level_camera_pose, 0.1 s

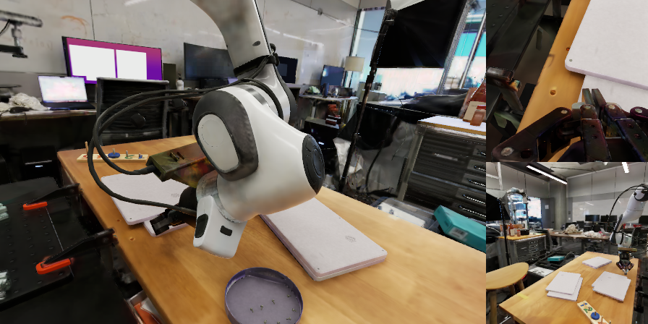R -142 295 435, -69 58 44, 54 1 84, 2. Camera 333, 3 34 94, 100 -8 0
R465574359431558544554501584002

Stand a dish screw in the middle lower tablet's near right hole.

R462575359431557544554500584000
